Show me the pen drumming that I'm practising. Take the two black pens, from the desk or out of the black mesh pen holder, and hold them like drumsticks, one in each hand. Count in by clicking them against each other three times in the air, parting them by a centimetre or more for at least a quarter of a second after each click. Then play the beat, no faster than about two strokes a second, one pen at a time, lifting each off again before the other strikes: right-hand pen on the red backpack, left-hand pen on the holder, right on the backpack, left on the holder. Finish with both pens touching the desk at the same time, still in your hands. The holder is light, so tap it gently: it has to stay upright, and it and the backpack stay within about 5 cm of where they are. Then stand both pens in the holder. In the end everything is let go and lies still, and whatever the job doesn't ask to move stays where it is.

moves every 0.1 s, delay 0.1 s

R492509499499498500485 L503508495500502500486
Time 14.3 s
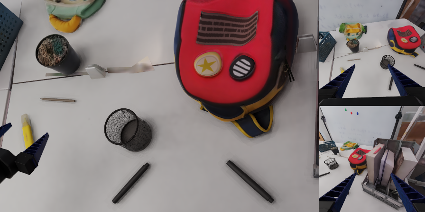C562 R524654278477523594597498524104e536597156 L368657306525556579595500470103e346632188

R483518497497495499485 L507517490499505500486
R472530495495492498478 L511531482498507500478
R465537494495491498485 L514538477498509500484
R461542494494490499478 L516544473497510500477
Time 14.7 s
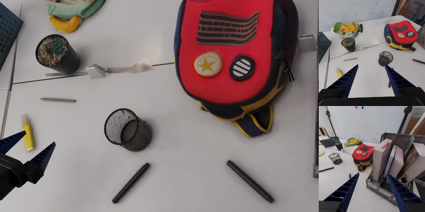C562 R514665276468529590594497534077e539601159 L373668300533557576592501460077e348631184

R460544494493488499484 L517546472497511501485
R461545495493487498477 L518547471497511500478
R462546496493487497484 L518546470497512500485
R463547498493486497479 L518545470496512501479
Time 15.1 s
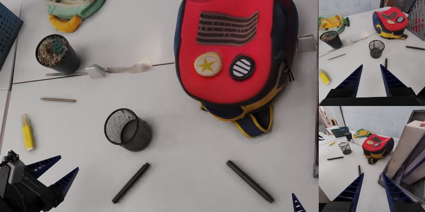C562 R497683274454539580586498550048e545609169 L381686289545559567583501444049e349629179

R465547499493486497486 L518544470496511502486
R471542500494487497493 L517538474497510502492
R475537501495487497500 L515532478497508501500e487494508
R483528502496490497500 L512523485498506501500e482491510
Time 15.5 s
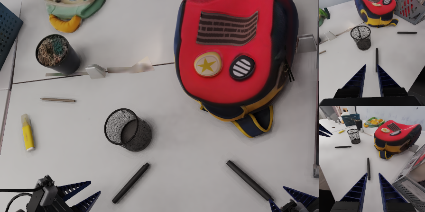C562 R484701273442547566575500566035e551618184 L388701279552563558574500433035e348628179

R489521501497493498500 L508518487498505501500
R494511500498497499500 L505508493
R499504500 L501503498
hold
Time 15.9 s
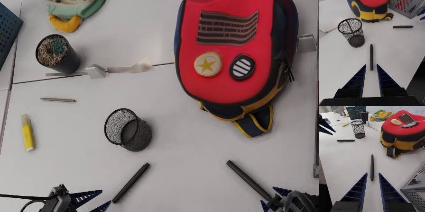C562 R482706274439550562571500570035e553621192 L390706276554564554571500429035e345626181

Le496497502
Le496497502
hold
hold
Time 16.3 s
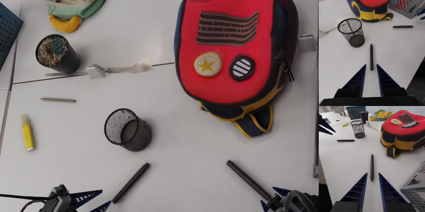C562 R482706274439550562571500570035e553622192 L390706276554564554571500429035e344626182

hold
R496510502 L502505502
R493520504 L504509503501501501500
R491526506501499500493 L505517504501500501495e489500517
R491529507501499500493 L505524505500499500495e479496529
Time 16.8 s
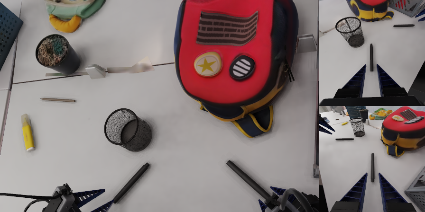C562 R479712275439550561571500570032e550626193 L392709277554564555571501430033e343627185

R494524506 L503525502
R497518504 L503521501
R499509502 L503516502e483494531
R499503500 L502513502e485494530
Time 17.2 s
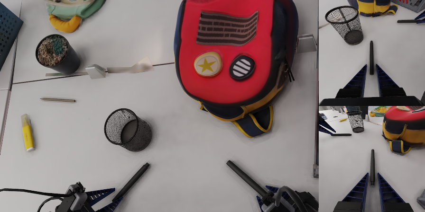C562 R477720277439550561571500570028e546632196 L393718279554564555572500430030e337626195

R499501500500500499471 L501509499500502500470
R499501500500500499471 L501504498500501499470
R499499500500500500485 L498501500501500500484
R499499500500500500488 L498500500501500500489
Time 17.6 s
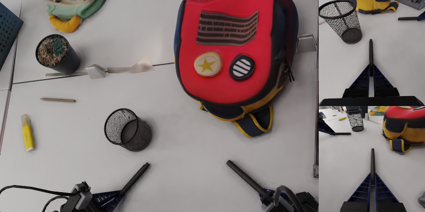C562 R477720277439550561571500570012e545633196 L394720279554564555571500430012e334625201

R499500500500500500488 L498500500500501499489
R500500500500500500488 L499500500500501499489
hold
R500492500 L500500500500500500490
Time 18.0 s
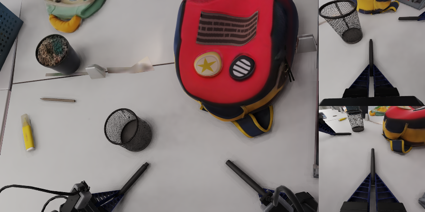C562 R477720277439550561571500570012e546632196 L394720279554565554571500429012e333624202

R500484500
R496474502 L500491500
R493467503500500501490 L500483500
R477461514502498503490 L505476502
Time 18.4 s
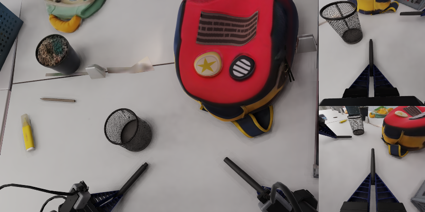C562 R477712278439550562571500570012e549629197 L393718279554565554571500429012e333624201

R464460524503498503490 L509474504500500500490e506501480
R455460531504497504490 L525477514499501500490
R452463531504496505490 L539482522499502499490
R453463532505496505490 L540471533505501494490
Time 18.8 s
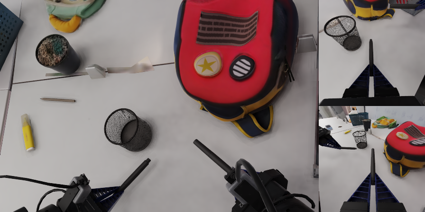C562 R460695289435544561568500573012e551629209 L403709283554567551569499428012e338628196

R454462532504497504490 L534462538509500492490
R459465528503498503490 L525459535508499493490
R463466524503498503490 L518458530506499494490
R474474517 L510466523504499497490
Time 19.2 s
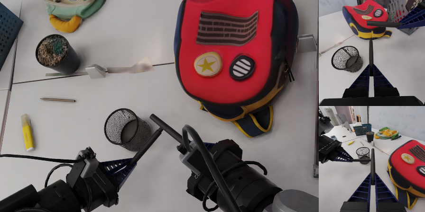C562 R443681300431539561566500575012e547633223 L413694297560556558570499428012e343635200

R482480513 L507474517
R491491506 L504486509
R496496501 L502493504
hold
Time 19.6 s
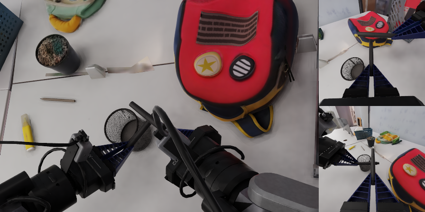C562 R438676303430538561566500575012e544634230 L414687301560554559570500428012e343636202

hold
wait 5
R500510502 L500491498
R499519503 L500481497
R501516502 L500486498
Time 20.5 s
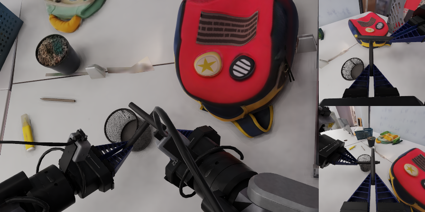C562 R437680304430537561566500575012e543635229 L415683300560554559570500429012e343636202

R501506501 L500495499
R503496499 L501506501
R503488497 L501514504
R501489498 L500512502
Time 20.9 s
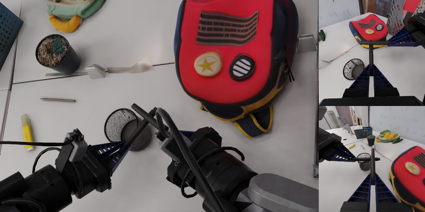C562 R438679303430538561566501575012e543636229 L414685301560554559570501429012e343636202

R500495501 L501504500
R501508504 L501492498
R501516505 L501484496
R502512504 L500487498
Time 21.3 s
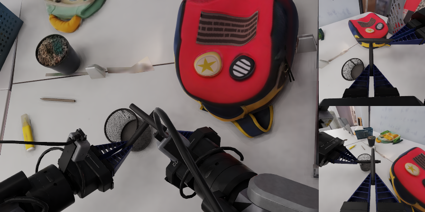C562 R437680303430537561566500575012e543636229 L415683300560554559570500429012e343636202

R502505502 L500496499
R503495500 L501506502
R503487498 L501515504
R501488499 L500513502
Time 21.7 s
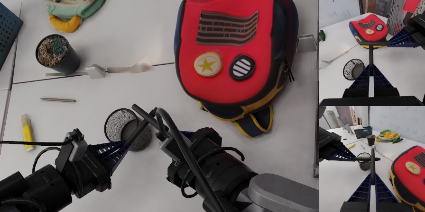C562 R437679303430538561566501575012e542636229 L415685301560554559570501429012e343636202

R500494501 L500505500
R501508503 L501491498
R501516505 L501483496
R502514504 L500487497
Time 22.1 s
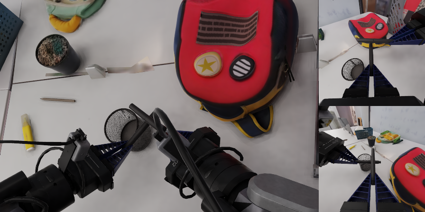C562 R437679303430537561566500575012e543636229 L415684301560554559570500429012e343636202

R502506502 L499496499
R503495499 L500506502
R503485497 L501515504
R509486501499502499490 L494513500
